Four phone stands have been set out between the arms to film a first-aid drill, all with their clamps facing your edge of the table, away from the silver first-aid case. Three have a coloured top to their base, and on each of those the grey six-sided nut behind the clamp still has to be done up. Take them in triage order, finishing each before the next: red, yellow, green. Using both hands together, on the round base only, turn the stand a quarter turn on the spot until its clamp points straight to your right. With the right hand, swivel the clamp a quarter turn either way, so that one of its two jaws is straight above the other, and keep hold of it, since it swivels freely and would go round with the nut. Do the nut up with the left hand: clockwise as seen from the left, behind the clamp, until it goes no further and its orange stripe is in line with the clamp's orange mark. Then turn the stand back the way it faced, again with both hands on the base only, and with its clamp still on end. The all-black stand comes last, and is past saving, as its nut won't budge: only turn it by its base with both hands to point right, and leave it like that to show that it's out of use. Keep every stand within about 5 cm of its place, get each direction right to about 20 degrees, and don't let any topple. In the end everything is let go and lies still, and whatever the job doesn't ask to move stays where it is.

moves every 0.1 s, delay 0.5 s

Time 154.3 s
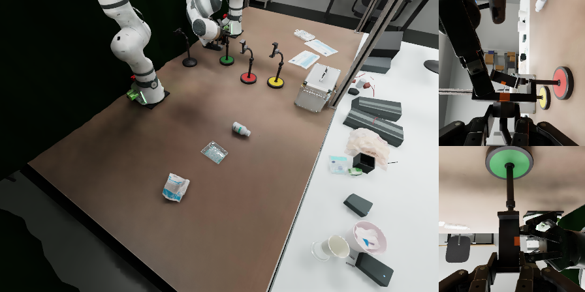C555 R507632563534543584408500538031e405522485 L511638566563507423493600503028e488535684

L495501501501499502526
L499499501501498501518
L504499501501497501509
L507499501501496501500
L507499501501497500500
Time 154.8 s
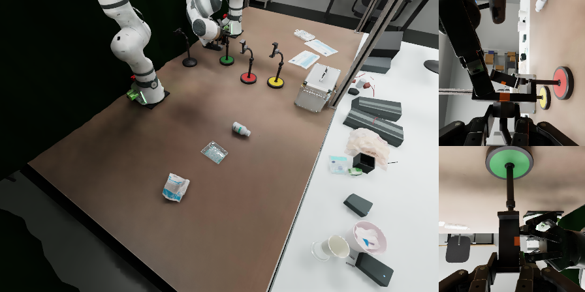C555 R507632563535543584408500538031e405522485 L510638566563507422492600503032e488535684

L506498501
L504498500
L502498501
L501498501
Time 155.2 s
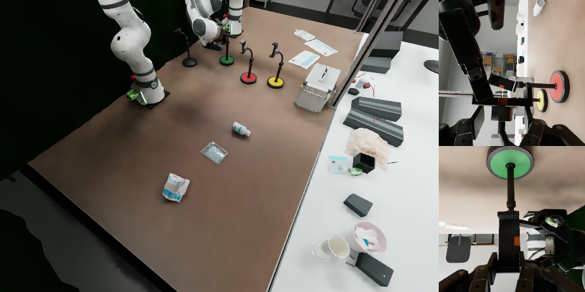C555 R507632563535543583408500538031e405522485 L508638566562508422491600503055e488535684

L500498501
L500498501
L500498501
L500499501503500507500
